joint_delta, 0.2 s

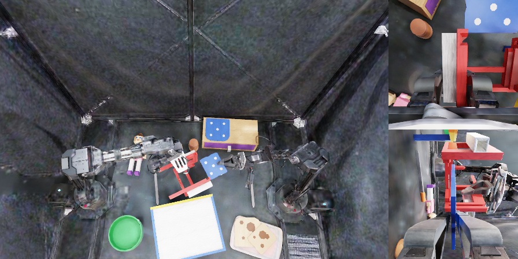R joints -54 9 60 112 82 110, 134 -129 148, -21 98 0, 0 0 100, 5. L joints 17 11 -4 3 74 168, 133 38 181, 8 -15 -99, -89 -46 0, 29. Camera -231 -23 1260, 43 1 -90, 2 -100 0

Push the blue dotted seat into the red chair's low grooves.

R520502497520491497495 L500500500500500500471
